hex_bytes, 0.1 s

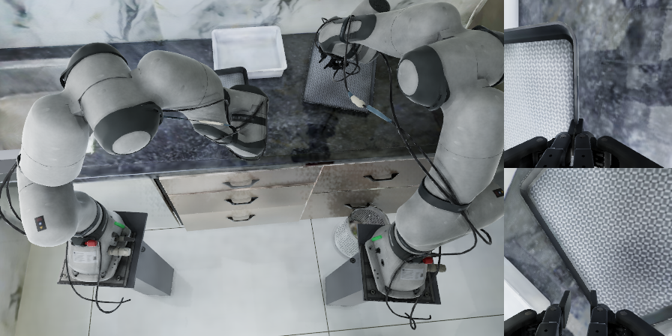R 286 1006 924, -23 94 24, 63 33 -70, 26. L -91 1019 687, -3 89 46, 16 46 -87, 4. Camera 1125, 1 90 44, 100 -1 0

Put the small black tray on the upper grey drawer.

8848707DA8087E679CB508118A48157F27F382AFFE
